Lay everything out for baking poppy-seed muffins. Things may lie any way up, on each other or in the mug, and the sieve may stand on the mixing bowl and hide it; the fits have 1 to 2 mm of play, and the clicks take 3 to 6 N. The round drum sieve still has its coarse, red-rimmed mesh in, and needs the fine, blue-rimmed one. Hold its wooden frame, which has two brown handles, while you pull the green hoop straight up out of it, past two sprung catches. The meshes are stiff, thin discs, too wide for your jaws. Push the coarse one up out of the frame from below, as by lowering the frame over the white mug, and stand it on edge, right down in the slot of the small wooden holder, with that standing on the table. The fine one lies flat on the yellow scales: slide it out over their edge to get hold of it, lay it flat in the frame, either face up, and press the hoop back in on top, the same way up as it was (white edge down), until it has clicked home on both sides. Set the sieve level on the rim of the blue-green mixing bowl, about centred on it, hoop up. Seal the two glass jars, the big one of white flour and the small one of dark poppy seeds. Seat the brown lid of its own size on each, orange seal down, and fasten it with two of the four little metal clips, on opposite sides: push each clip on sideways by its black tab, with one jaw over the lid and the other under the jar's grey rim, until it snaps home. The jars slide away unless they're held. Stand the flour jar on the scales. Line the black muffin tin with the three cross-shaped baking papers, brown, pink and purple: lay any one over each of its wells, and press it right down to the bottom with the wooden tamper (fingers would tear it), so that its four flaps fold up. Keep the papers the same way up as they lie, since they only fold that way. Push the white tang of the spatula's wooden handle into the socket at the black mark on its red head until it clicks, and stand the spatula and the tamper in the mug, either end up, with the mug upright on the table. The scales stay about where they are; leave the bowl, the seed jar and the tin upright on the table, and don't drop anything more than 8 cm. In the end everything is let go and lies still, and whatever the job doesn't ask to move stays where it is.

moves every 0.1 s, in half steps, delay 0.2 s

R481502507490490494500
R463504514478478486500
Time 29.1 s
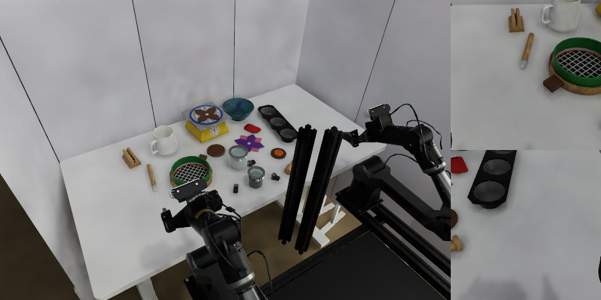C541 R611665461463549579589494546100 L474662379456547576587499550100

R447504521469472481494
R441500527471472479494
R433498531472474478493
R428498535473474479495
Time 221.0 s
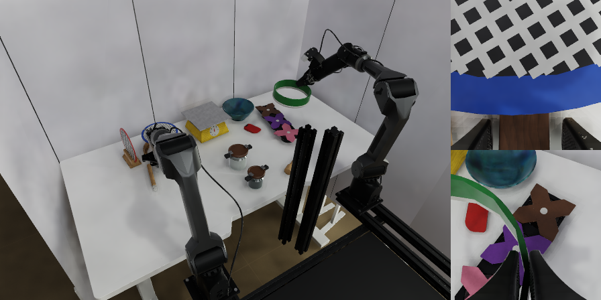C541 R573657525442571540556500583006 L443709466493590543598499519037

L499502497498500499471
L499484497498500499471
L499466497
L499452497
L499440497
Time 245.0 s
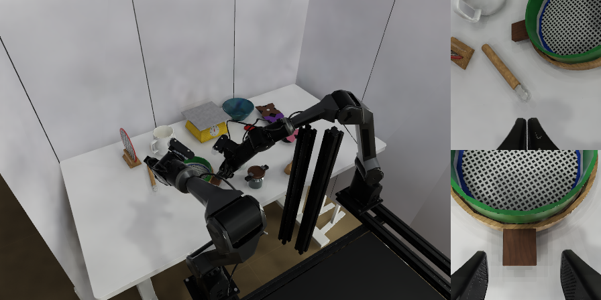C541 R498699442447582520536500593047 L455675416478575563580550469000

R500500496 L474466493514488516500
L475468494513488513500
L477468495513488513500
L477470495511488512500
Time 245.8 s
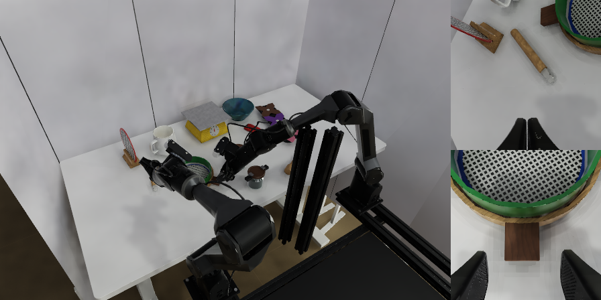C541 R498700441447582520535499594047 L451671412465569564577560477000

L490478505508496505500
L491478506510496504500
L491478506510496504500
L491478506510496504500
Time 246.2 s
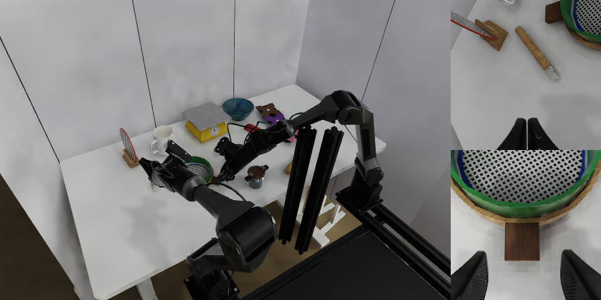C541 R498700441447582520535499594047 L450671412464569563576561478000

L494480506510498504500
L495486504506498501500
L496490502
L498494503
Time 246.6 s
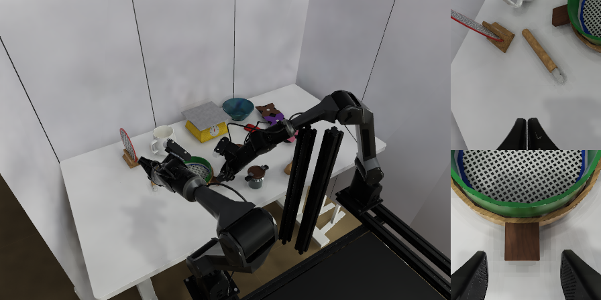C541 R498700441447582520535499594047 L449669412463566565576562480000

L499496502
hold
hold
hold
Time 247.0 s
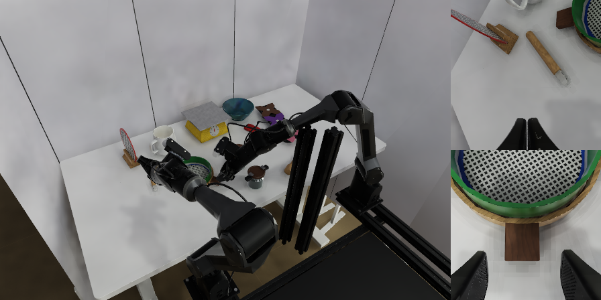C541 R498700441446582520535499594047 L449669413462565566576562482000

R487526506498502499500
R472552511
R468564513
R472558515
R475544513
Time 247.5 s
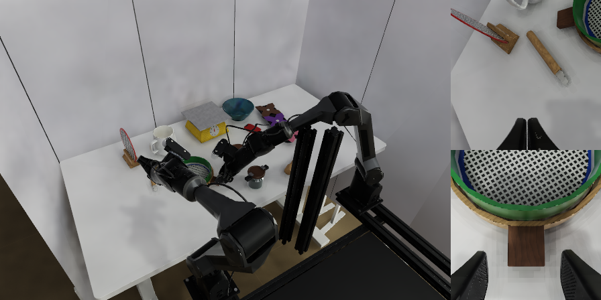C541 R496703441446582520534500594047 L449668413462565566576562482000

R482524510
R487514509
R492508509
R493508507
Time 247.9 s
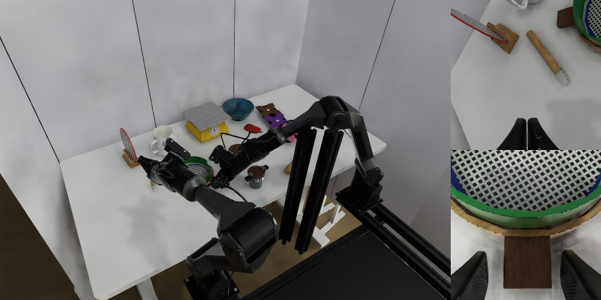C541 R494709442447582520534500594047 L449668413462565566576563482000

R495508508
R495508508
R496506507
R498504503
R499502502500502500460
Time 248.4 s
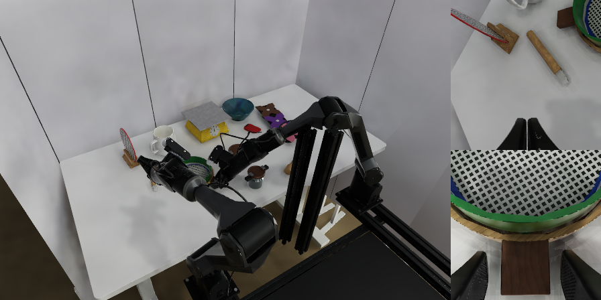C541 R493710443447582520535500594047 L449668413462565566576563482000

R500502500500502500460
R500500500500500500468
R500500500501500498472
R501486498500500500472
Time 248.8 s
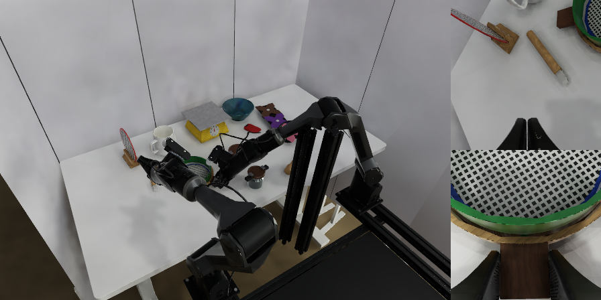C541 R493710443447582520536500593030 L449668413462565566576563482000

R501470498500502500472
R503460499
R503450499
R501440498
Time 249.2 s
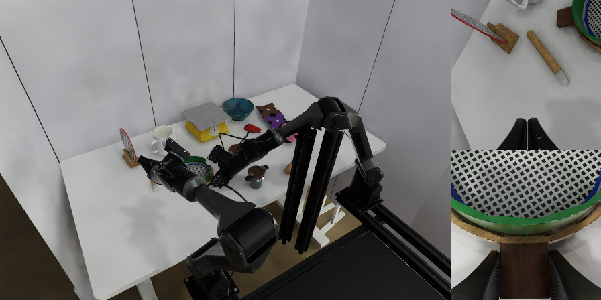C541 R493710443448583521536500593030 L449668413462565566576563482000

R498432496
R494440494500498507490
R494454494500498507490
R494466494500496507490
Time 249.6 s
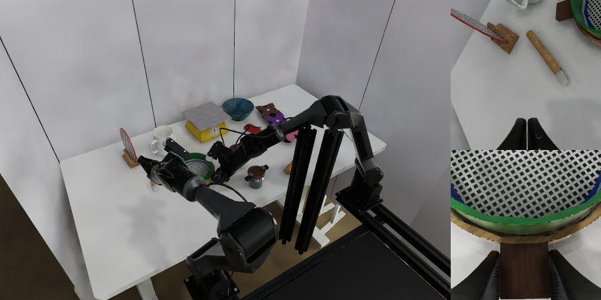C541 R494706444450584522537498593030 L449668413462565566576563482000

R494470494500496507490
R494468494500498507490
R494470494499498506490
R494474494
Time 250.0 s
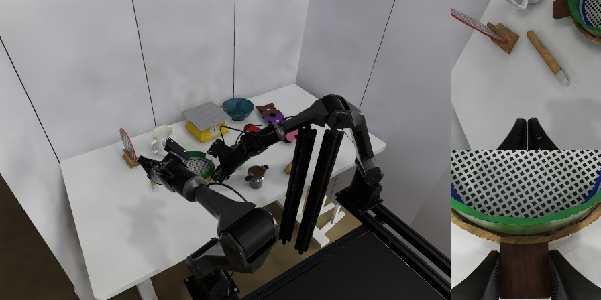C541 R494704444450584522537498593030 L449668413462565566576563482000

R496484495
R498492496
hold
hold
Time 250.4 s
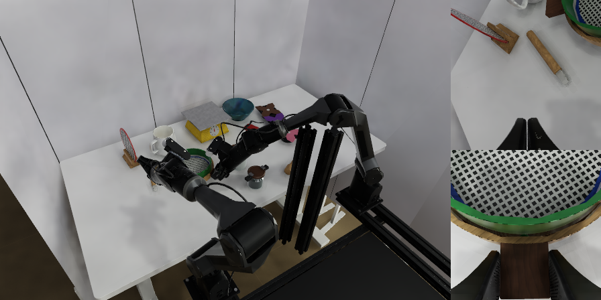C541 R493701443447582521536500593030 L449668413462565566576563482000

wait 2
R504462512
R510424522
R517400541
R523396557
R534412573502500501490
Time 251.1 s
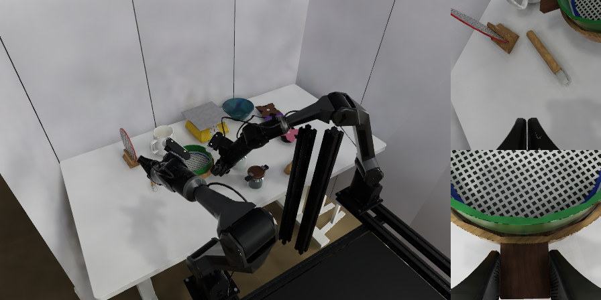C541 R493694444447583520535500594030 L449668413462565566576563482000

R539426581
R541436589501498498490
R542442592
R540452586501496498490
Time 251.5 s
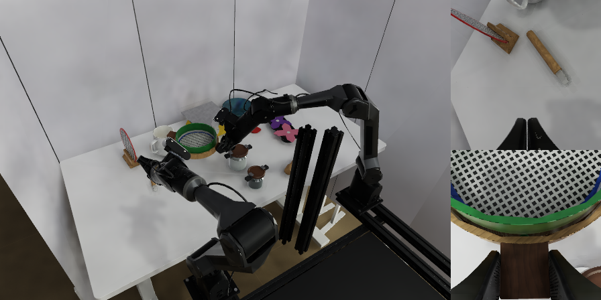C541 R499677457447582520535500594030 L449668413462565566576563482000

R536460582
R529470567
R529474567502496501490
R531474571
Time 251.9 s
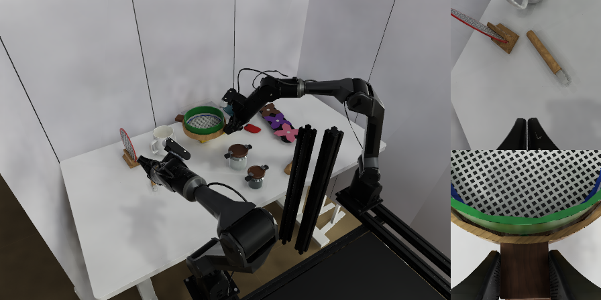C541 R505670469447583519534500594030 L449668413462565566576563482000

R529476567
R529478570
R530480573499498502490
R527484566
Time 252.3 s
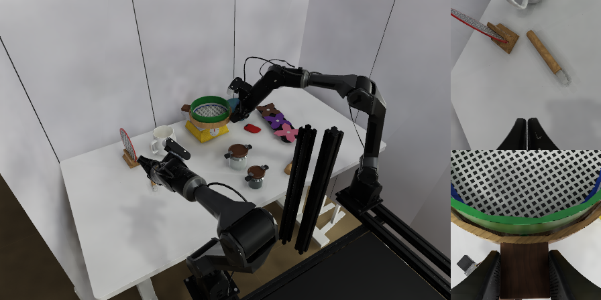C541 R510666481447583519532499595030 L449668413462565566576563482000

R529488570
R530492573499496502490
R528496569
R527502571
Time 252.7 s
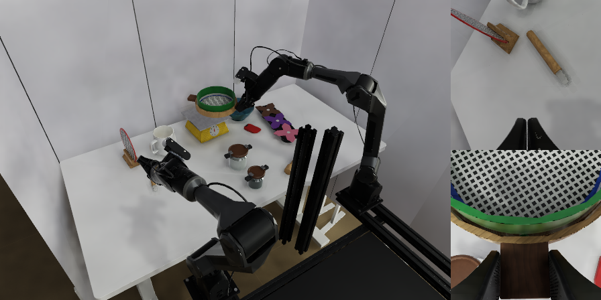C541 R515662492446582518531499595030 L449668413462565566576563482000

R527510574
R525512570497498498490
R527516574
R528518576498496499490
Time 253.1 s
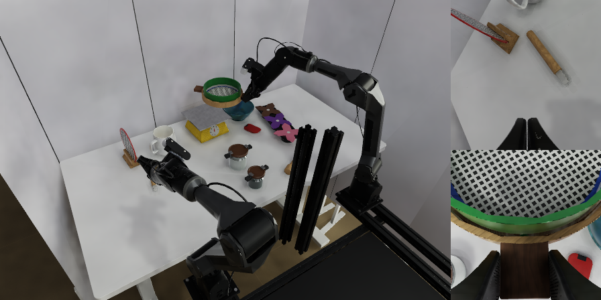C541 R521659506445581518529499596030 L449668413462565566576563482000

R527520571
R528524572
R527528574
R526528568494498501490
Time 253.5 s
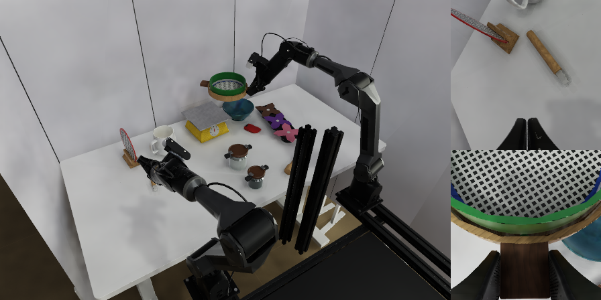C541 R526660516445582518528498596030 L449668413462565566576563482000

R526536568
R528542569494498501490
R525542563
R523552561496498500490
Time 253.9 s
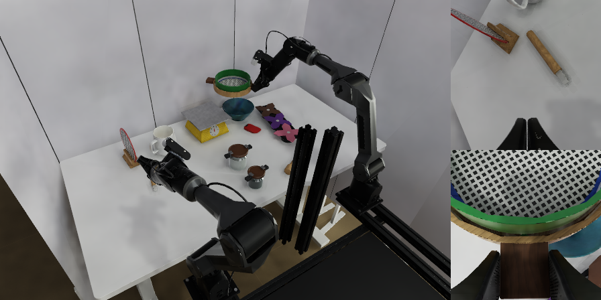C541 R531663528445581517527498596030 L449668413462565566576563482000

R520560555
R517562548
R509546534
R503542525
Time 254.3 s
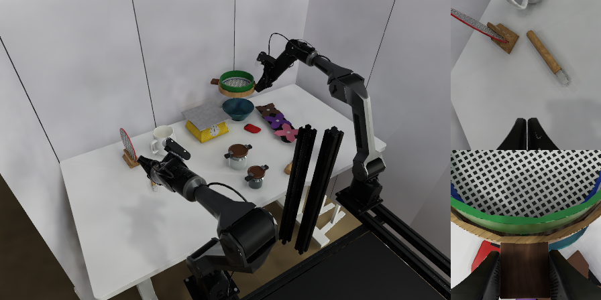C541 R535670537445582516526498597030 L449668413462565566576563482000

R499540521
R498542518499500506490
R500546514
R501544510495502504490
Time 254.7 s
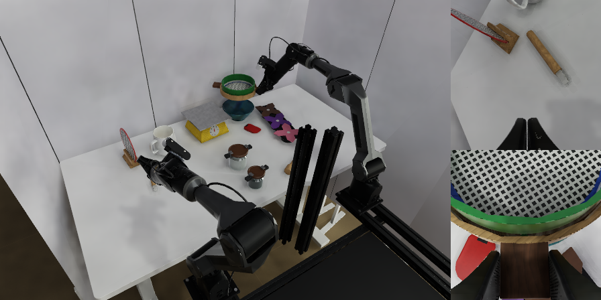C541 R537675541445582516524498597030 L449668413462565566576563482000

R501540510494504501490
R501538510494504501490
R501536510496504502490
R501538510496504502490
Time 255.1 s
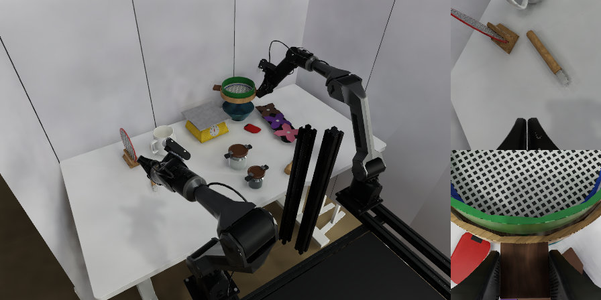C541 R537679542444582515524498597030 L449668413462565566576563482000

R502534508493504503490
R502528508493504503490
R501522506493504503490
R500520504494502501490
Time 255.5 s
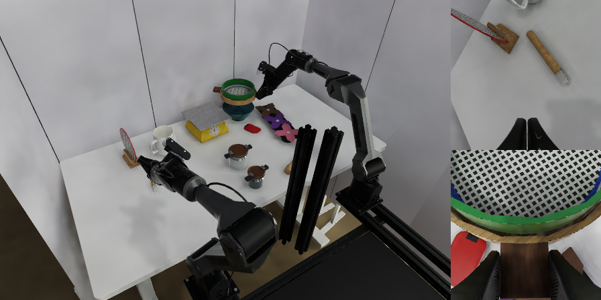C541 R537682542444582516524498597030 L449668413462565566576563482000

R500520504496502502490
R501518503496502502490
R501514503
R501510503
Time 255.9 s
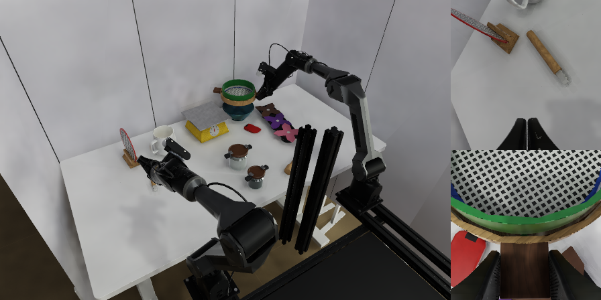C541 R537683542444582515524498597030 L449668413462565566576563482000

R500506500
hold
hold
hold
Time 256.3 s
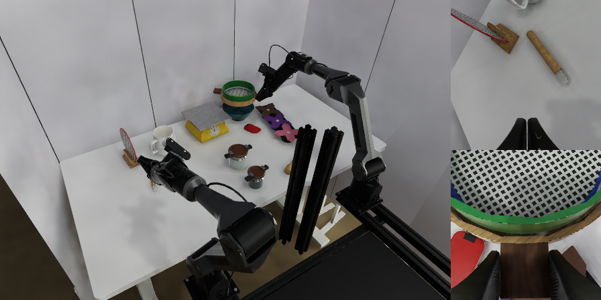C541 R537684543444581515525500597030 L449668413462565566576563482000

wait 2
R502512501
R503524502499502502490
R503532502
R501534503
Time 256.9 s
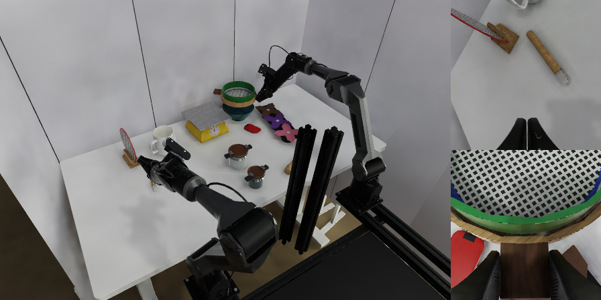C541 R537685543444581514525500597030 L449668413462565566576563482000

R501530503
R499528502
R499526502
R499524502
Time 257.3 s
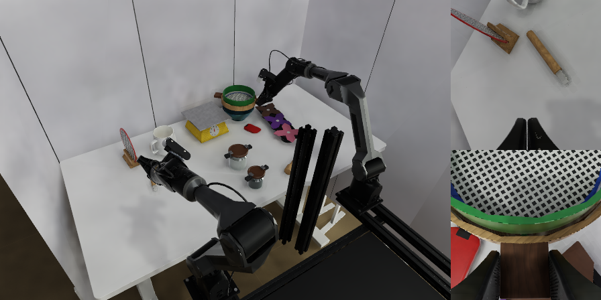C541 R538690543443581515526500597030 L449668413462565566576563482000

R500520500
R500520500
R500518500
R500520500
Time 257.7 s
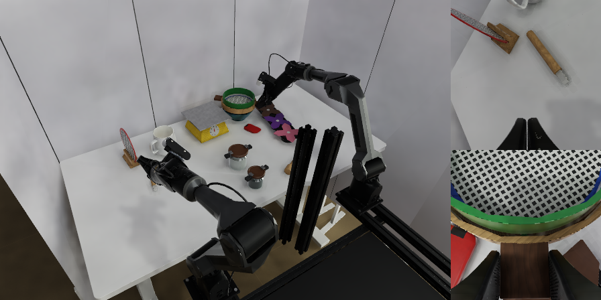C541 R538694543443581515526500597030 L449668413462565566576563482000

R500514500
R500508500
R501504498
hold
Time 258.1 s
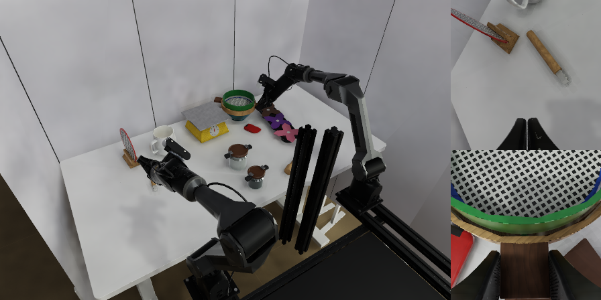C541 R538696543443581515526500597030 L449668413462565566576563482000

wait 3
R501504498 L521506520506506501520
R500506500 L544514539510514504520
R500508500 L560522551512518503513
R501506498 L548522540510514504500
R501506498 L550520541512516500520
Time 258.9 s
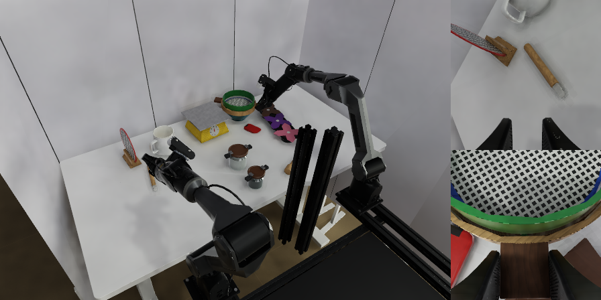C541 R538697543443581515526500597030 L453669417465562570574564480019

R500506500 L556520547514518497520
R501506498 L565526555516522493510
R501506498 L550522541513516494500
R501506498 L550522541513516491520
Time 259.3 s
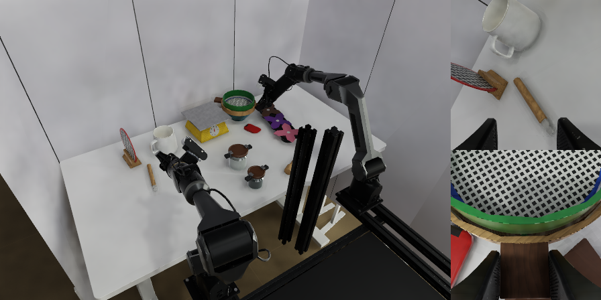C541 R538697543443581515526500597030 L462671424472556578571567478038

R499504497 L557524545511518486520
R499504497 L566526553512520484510
R499504497 L548522537510514485500
R499504497498498499515 L548520537508516479517
